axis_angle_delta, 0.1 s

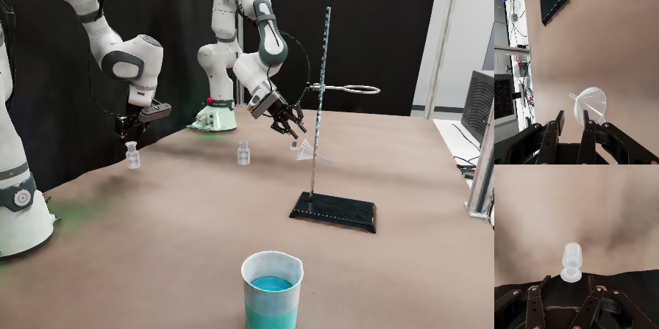R -67 -54 107, -41 7 -91, -16 -99 0, 66. L 453 240 106, 70 -3 -71, -71 3 -70, 35. Camera 712 -914 430, -35 87 -36, 93 37 0

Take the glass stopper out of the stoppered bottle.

right position: 0.0 -0.1 -1.6; rotation: 0.25 -0.31 0.91 0.1; gripper: 6.7
left position: 1.5 -0.1 -1.6; rotation: 0.41 0.37 -0.83 0.7; gripper: 3.6
